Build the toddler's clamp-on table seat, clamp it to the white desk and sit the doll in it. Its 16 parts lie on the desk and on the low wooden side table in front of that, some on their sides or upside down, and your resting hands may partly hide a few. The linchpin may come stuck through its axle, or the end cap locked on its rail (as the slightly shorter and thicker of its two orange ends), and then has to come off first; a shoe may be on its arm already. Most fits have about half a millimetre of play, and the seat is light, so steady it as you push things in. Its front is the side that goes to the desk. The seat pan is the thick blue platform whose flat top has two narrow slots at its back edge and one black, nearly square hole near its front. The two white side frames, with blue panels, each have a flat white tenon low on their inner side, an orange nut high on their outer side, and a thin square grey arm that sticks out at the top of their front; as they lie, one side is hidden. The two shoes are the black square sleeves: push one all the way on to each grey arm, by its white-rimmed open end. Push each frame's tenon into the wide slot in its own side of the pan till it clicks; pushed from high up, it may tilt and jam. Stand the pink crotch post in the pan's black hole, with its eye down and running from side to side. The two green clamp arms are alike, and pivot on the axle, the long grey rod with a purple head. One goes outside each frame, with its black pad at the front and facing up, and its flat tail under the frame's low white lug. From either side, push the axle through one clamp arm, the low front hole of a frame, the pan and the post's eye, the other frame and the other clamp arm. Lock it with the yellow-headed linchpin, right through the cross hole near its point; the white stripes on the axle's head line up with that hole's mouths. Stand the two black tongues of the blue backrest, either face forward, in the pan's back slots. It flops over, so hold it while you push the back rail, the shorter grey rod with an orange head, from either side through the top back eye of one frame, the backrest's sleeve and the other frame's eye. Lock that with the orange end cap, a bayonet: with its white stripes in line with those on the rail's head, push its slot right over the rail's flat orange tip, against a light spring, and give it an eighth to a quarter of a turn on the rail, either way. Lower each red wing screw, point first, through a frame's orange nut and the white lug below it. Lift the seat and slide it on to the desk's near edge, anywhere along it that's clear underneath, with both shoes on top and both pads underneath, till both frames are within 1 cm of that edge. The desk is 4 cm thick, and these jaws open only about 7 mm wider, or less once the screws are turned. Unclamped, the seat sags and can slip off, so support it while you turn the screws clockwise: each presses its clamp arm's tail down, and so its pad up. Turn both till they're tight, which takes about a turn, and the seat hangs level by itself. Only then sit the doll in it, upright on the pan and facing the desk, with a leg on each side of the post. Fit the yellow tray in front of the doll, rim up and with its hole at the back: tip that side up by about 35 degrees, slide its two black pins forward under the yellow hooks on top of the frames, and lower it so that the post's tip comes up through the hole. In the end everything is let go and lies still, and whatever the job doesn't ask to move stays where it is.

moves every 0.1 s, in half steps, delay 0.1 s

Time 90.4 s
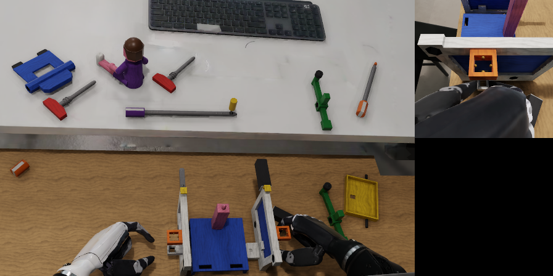C554 R555703336429571496493498600015e588667252 L497699330587548511488498599026e447654247

hold
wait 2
R502504498
R502506498498502500490
R502504498
